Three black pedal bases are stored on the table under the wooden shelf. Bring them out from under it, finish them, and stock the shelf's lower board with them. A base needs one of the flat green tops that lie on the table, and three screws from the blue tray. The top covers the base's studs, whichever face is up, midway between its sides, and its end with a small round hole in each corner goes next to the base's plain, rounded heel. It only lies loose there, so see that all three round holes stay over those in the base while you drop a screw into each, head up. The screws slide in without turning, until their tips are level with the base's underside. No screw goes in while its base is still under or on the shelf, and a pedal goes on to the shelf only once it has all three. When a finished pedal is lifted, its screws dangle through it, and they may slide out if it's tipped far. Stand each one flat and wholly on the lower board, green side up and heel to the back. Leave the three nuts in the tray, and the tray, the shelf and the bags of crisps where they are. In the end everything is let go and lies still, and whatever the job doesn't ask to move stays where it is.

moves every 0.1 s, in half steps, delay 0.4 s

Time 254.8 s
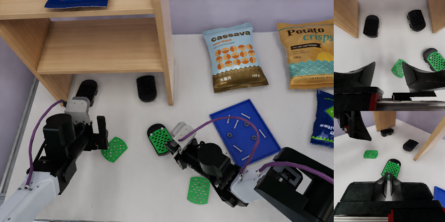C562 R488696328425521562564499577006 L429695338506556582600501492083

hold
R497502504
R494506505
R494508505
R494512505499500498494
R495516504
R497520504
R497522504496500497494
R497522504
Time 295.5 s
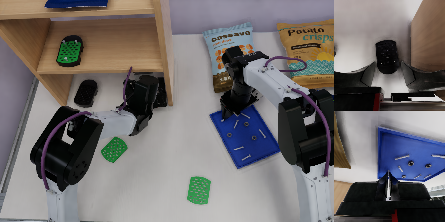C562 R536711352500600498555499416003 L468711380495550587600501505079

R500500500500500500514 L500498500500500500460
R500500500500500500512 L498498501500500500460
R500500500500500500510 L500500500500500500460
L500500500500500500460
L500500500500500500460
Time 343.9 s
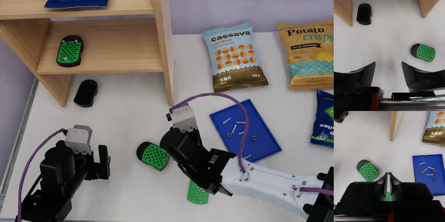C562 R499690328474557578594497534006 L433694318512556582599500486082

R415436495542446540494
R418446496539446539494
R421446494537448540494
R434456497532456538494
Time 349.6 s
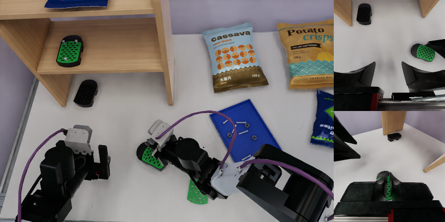C562 R473695330420520557558497582006 L433694318512555582599500486082

hold
hold
hold
R504504498
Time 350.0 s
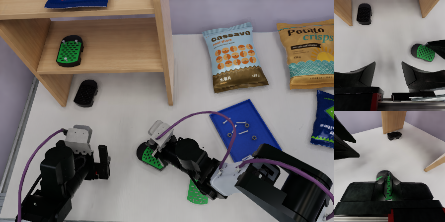C562 R473696330420520557558497582006 L433694318512555582599500486082

R504508498499500498494
R504514498498500496494
R505520497
R505522496497500495494
R504520498
R504516498
R504516498498500496494
R502514499
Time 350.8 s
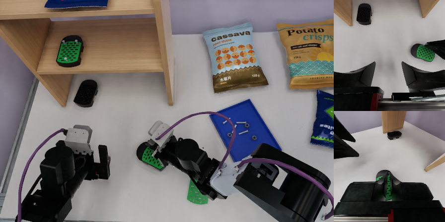C562 R473698330421521557558497582006 L433694318512555582599500486082

R502514499498500496494
R502516499
R501516497496500495494
R502516499496500495494
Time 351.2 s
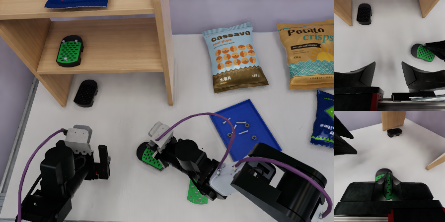C562 R473700329421522557558497582006 L433694318512555582599500486082

R502516499496500495494
R502516499496500495494
R501516497496500495494
R501516497496500495494
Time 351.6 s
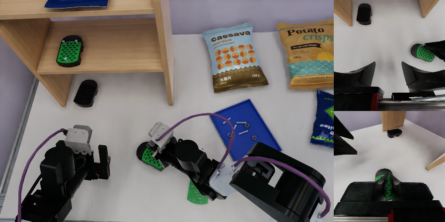C562 R473700330421522557558497582006 L433694318512555582599500486082

R502516499496500495494
R504516498496500495494
R504514498496500495494
R503514496496500495494
R503514496496500495494
R503514496497500495494
R504514498497500495494
R504514498
R504512498
R504512498
R505514497
R505512497
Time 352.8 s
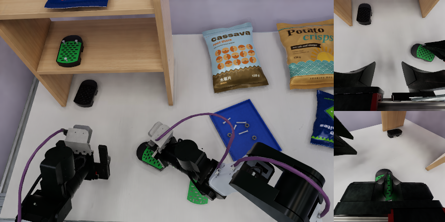C562 R473700330421522557558497582006 L433694318512555582599500486082

R505512496
R506510495
R507508496
R507508496
R507508496
R507508496
R507508496
R507508496
R506508495
R506508495
R505508496
R505508497
R505508497
R505508497
R504508498
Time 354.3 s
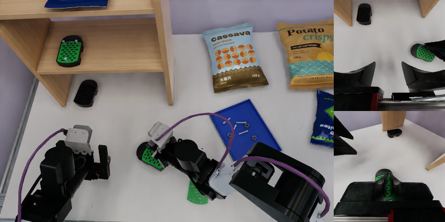C562 R473700330421522557558497582007 L433694318512555582599500486082

R504508498
R504508498
R504506498
R504506498
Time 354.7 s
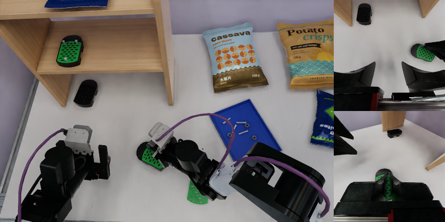C562 R473700330421521557558497582007 L433694318512555582599500486082

R504506498
R502506499
R502506499
R501508502
R497508504
R495508504
R492510506
R491510509
R487510511
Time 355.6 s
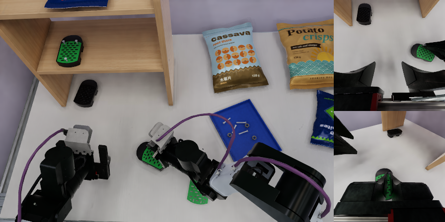C562 R473700329421522557558497582007 L433694318512555582599500486082

R487510509
R488510508
R491510509
R491510509
R491510509
R490510507
R491510509
R491510509
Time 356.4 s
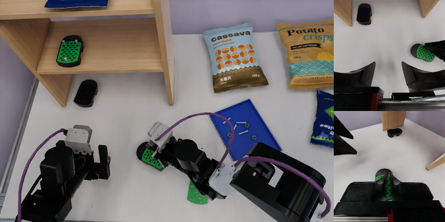C562 R473700330421522557558497582007 L433694318512555582599500486082

R491510509
R491510509
R491510509
R491510509
R490510507
R490510507
R489510510
R489510510
R487510511
R487510511
R487504511
R487506511
R487506511
R487506511
R487504511
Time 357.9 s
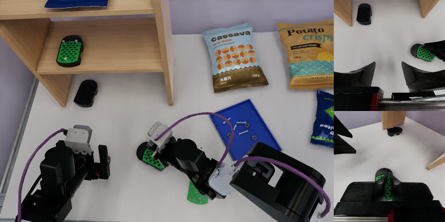C562 R473701330421524557558497582007 L433694318512555582599500486082

R487504511
R487504511
R487506511
R487506511
R487504511
R487506511
R487506511
R482490513504500507494
R477476516508500512494
R473466518510500515494
R470458521512500516494
R470446521513500518494
R471436523515500522494
R470424521516500523494
R469414522517500525494
R471414519516500523494
R473412518515500522494
R477416516514500520494
R482422513513500518494
R490416507514500520494
R496410502515500522494
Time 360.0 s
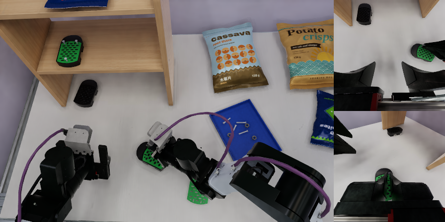C562 R473701330421524557558497582007 L433694318512555582599500486082

R496420502514500520494
R487426506514498520494
R478428513516498523494
R476434514515498522494
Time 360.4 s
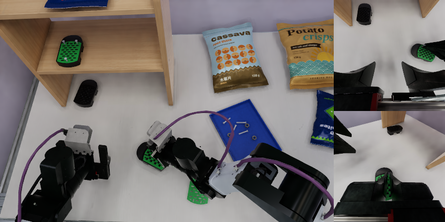C562 R474700329422527556558497581007 L433694318512555582599500486082

R477440511515498522494
R477446511514498520494
R478446513514498520494
R478452513513498518494
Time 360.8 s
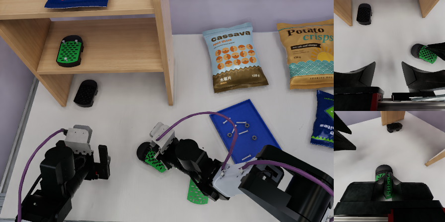C562 R476701328423529556558497581007 L433694318512555582599500486082

R478456513511498519494
R477456511511498519494
R478456513511498519494
R477456511511498519494
R477456511511498519494
R477456511511498519494
R478456513511498519494
R478456513511498519494
R478456511511498517494
R478456509511498517494
R478456511511498517494
R480456510511498517494
R481456511510498515494
R480456510510498515494
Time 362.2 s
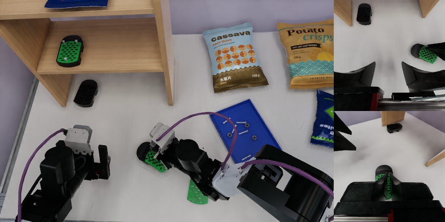C562 R476701328422528557558497581007 L433694318512555582599500486082

R480456510510498515494
R480458510510498515494
R482458509510498515494
R482460509509498513494
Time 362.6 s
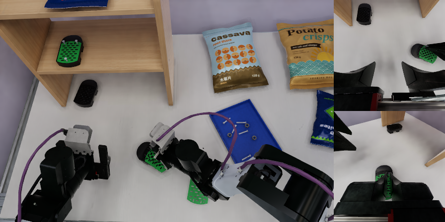C562 R476701328422527557558497581007 L433694318512555582599500486082

R484460508509498513494
R484458508508500512494
R486460507508500512494
R486460507508500512494
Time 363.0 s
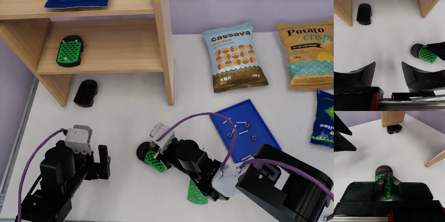C562 R475700328422526557558497581007 L433694318512555582599500486082

R491464509507500510494
R494468505507500510494
R495476503505500506494
R496482500503500505494
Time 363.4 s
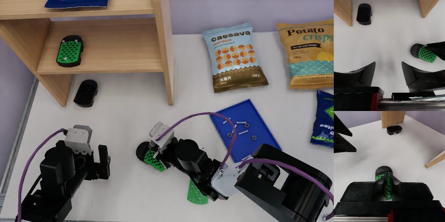C562 R475700329422525557558497581007 L433694318512555582599500486082

R498488501
R501490502
R501490502
R500492500
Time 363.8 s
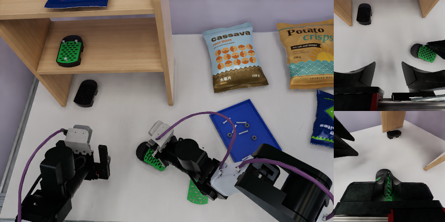C562 R474697330421522557558497581007 L433694318512555582599500486082

R500492500
R500492500
R500492500
R500494500
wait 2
R502504499
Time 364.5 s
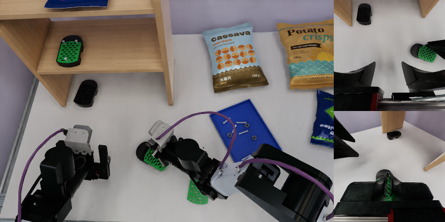C562 R473697330421521558558497581007 L433694318512555582599500486082

R502504499
R502504499
R502504499
R502504499
R502492499503500501494
R502478499504500503494
R509464491504500505494
R520452486505500506494
R536466473
R549490467
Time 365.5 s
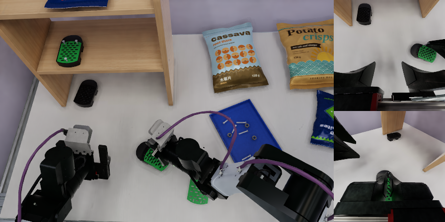C562 R473695330421520558558497581007 L433694318512555582599500486082

R548510465497500495494
R541514471497500495494
R531514478
R527512482
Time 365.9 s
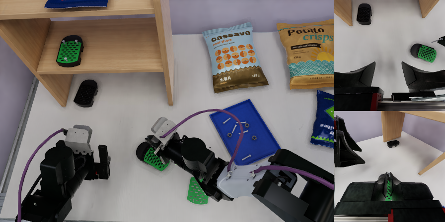C562 R475686328420513558558497581007 L433694318512555582599500486082

R523514484
R522514482
R522514482
R522512482
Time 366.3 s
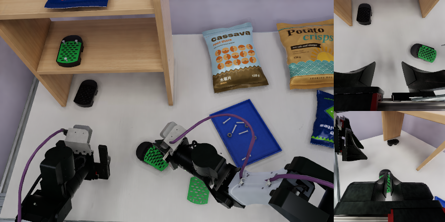C562 R480685324420514558558497581007 L433694318512555582599500486082

R522514482
R518518487
R515520490497500495494
R513524494497500495494
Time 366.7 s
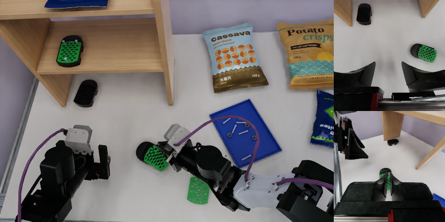C562 R483684323420513558558497581007 L433694318512555582599500486082

R510524493497500495494
R510524493497500495494
R510522493497500495494
R509520496
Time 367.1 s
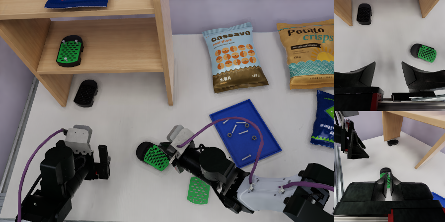C562 R484683322420513558558497581007 L433694318512555582599500486082

R505512497
R502506499
hold
hold
hold
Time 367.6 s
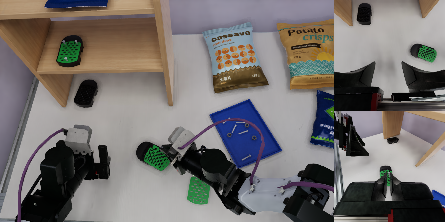C562 R485685321420515558558497581007 L433694318512555582599500486082

R504518489497498495494
R508534476494496492494
R513550467492494488494
R513552463491494487494
R503538470493494490494
R497536470494492492494
R497536475494494492494
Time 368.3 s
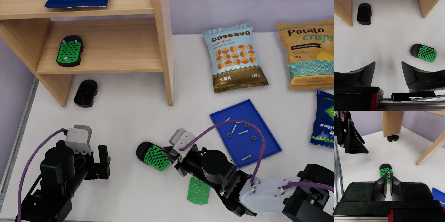C562 R487688320420518558558497581007 L433694318512555582599500486082

R497542475493494490494
R494542478493494490494
R492536484494494492494
R493534486496496491494
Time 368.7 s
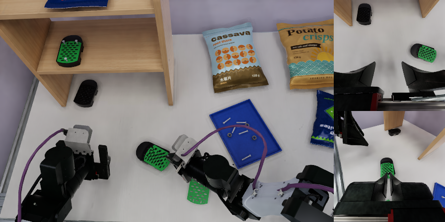C562 R489692317421522556557497582007 L433694318512555582599500486082

R492532488496496493494
R490530489496496493494
R490530489496496493494
R489520492497496495494
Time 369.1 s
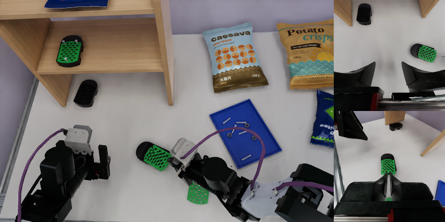C562 R490697315421527555557497582007 L433694318512555582599500486082

R489512492
R488506493
R488506493
R488506493
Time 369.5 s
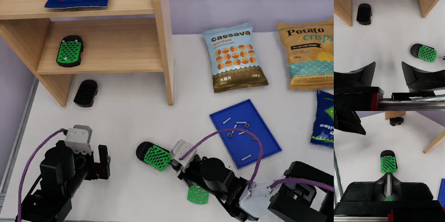C562 R490700315422530554556497583007 L433694318512555582599500486082

R488506493
R488506495
R490502498
R494498501
R496498502
hold
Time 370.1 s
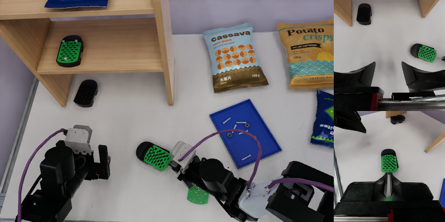C562 R490701314421531554556497583007 L433694318512555582599500486082

hold
hold
R495502503
R489500505498500501494
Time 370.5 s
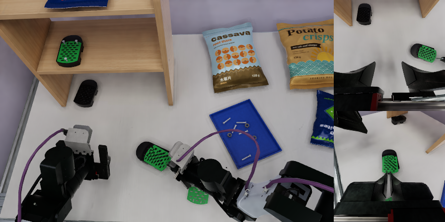C562 R489701314421531553555497583007 L433694318512555582599500486082

R488500508501500502494
R489500510502500499494
R493502508504498498494
R491498509506498499494
R493498508506498499494
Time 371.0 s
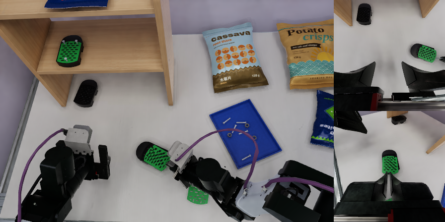C562 R488701314421531553555497584007 L433694318512555582599500486082

R493500508506498499494
R492496506
R493492508
R494490505
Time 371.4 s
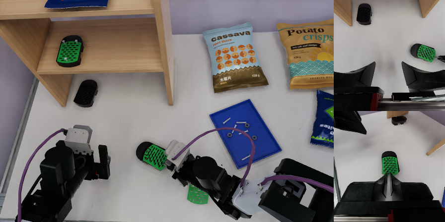C562 R486702315421531553554495584007 L433694318512555582599500486082

R495490504
R497492504
R497492504
R497492504
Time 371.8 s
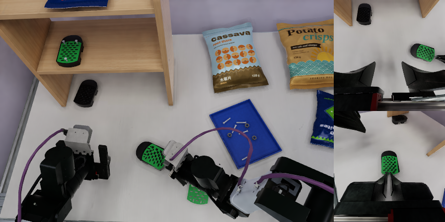C562 R486703316421532553554493584007 L433694318512555582599500486082

R496492502
R497492504
R497492504
R497494504
R496494502
R499496503
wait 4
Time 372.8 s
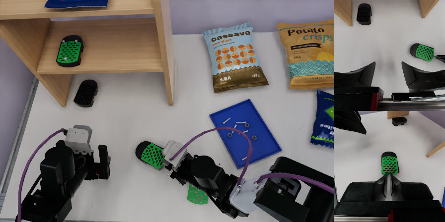C562 R485702316421531553554493584007 L433694318512555582599500486082

hold
R504488498503500501494
R505476497
R504456498505500506494
R501436502508500512494
R486434507507500514494
R474444511503500516494
R461462515497500517494
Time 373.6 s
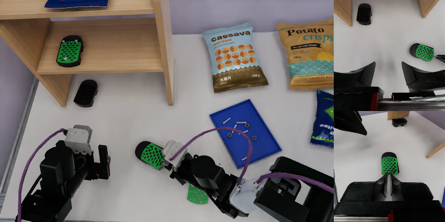C562 R485701316420529553553493584007 L433694318512555582599500486082

R452474517493500517494
R449492514488498517494
R450506511485498514494
R463508502486498512494
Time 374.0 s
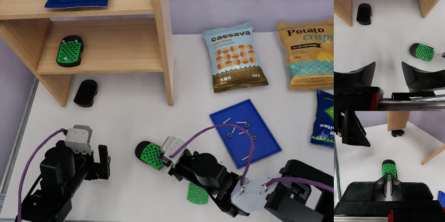C562 R482692318418521554554493584007 L433694318512555582599500486082

R469508500487498511494
R472508498489498510494
R470512499488498508494
R476512496489498505494
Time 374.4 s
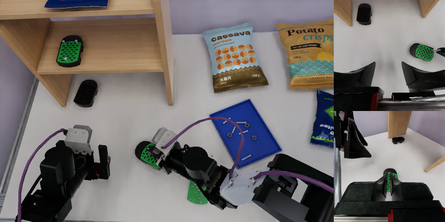C562 R474690322417516553554499584007 L433694318512555582599500486082

R483514493490498503494
R490518489490498498494
R492524488489498496494
R494528487488498495494
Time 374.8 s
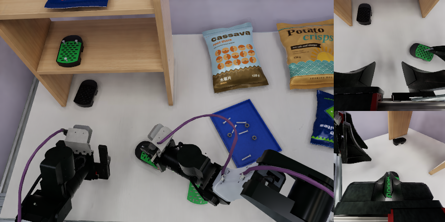C562 R470691324416514553554503584007 L433694318512555582599500486082

R494532487488498493494
R496530487489498492494
R497528486490498494494
R497524486490498494494
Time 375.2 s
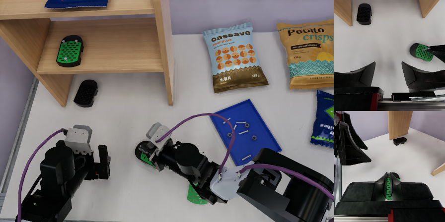C562 R469691324416514553554505584007 L433694318512555582599500486082

R497524486491498495494
R497522486491498495494
R497520486491498495494
R498518487493498495494
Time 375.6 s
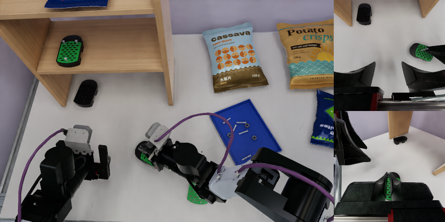C562 R468693325416515552554505584007 L433694318512555582599500486082

R499512489496500495494
R500508496
hold
hold
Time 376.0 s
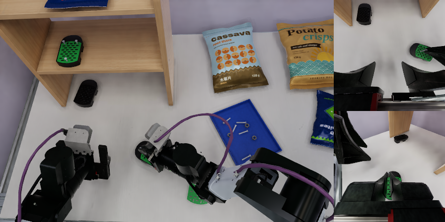C562 R468694324416517552553507584007 L433694318512555582599500486082

R502498504
R502498504
R502498504
R502498504
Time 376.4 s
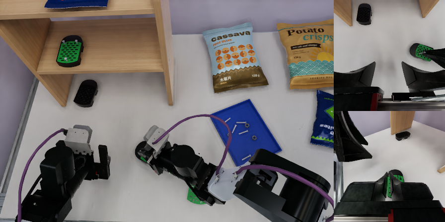C562 R468696322416519551553507585007 L433694318512555582599500486082

R502498504
hold
R502498504
hold
R500500504
R499504503
R499508503501500497494
R499510503
R499510503
R499512503499500498494
R501512502
R499510503499500498494
R499508503
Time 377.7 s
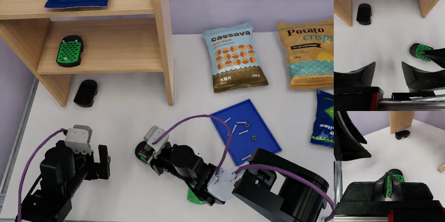C562 R468697322416521551553507584007 L433694318512555582599500486082

R499508503
R499510503
R497510504499498498494
R499512503
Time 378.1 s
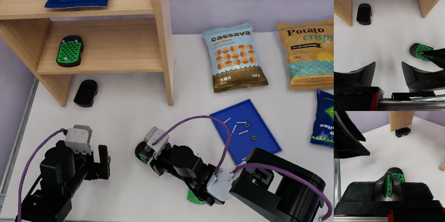C562 R468699322417522551553507584007 L433694318512555582599500486082

R499516503
R501516502
R503516501
R504516498
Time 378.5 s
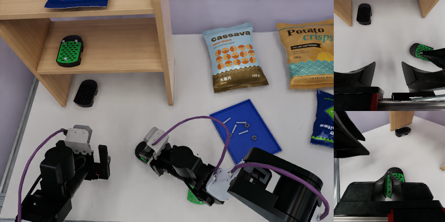C562 R468700322417522551553507584007 L433694318512555582599500486082

R504512498
R504510498
R504510500
R504510500
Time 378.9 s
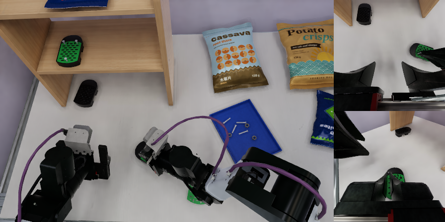C562 R468700323417522551553507584007 L433694318512555582599500486082

R504510500
R504510498
R501510497
R501510497
R501510497
R501508497
R501508497
R503510496
R505510496
R505510497
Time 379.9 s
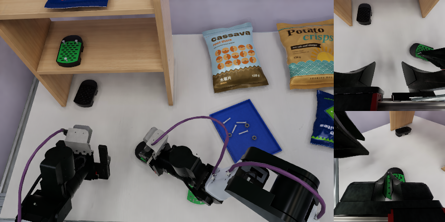C562 R468701323417522551553507584007 L433694318512555582599500486082

R507510496497502495494
R507510496
R507512496
R508510498
R508510498
R508510498
R508510498
R508510498
R505510497
R505510497
R505510497
R505510497
R505508497
R505508497
R505508497
R504508498
R504508498
R504506498
